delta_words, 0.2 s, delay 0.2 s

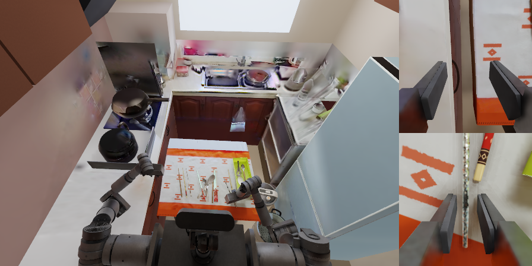R 237 1246 486, -4 99 13, 96 0 30, 17. L -296 1108 600, 0 98 18, 100 1 -5, 36. Camera 1261, 0 75 66, 100 0 0

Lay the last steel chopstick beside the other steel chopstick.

R down 2 tipaway 0 close 17 L right 0 close 1
